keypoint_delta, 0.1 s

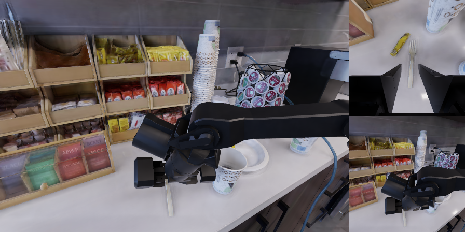R -9 354 312, -24 87 43, 96 15 23, 36. Camera 417, 1 47 88, 100 -2 0

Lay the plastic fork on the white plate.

R497512501505504498505502498
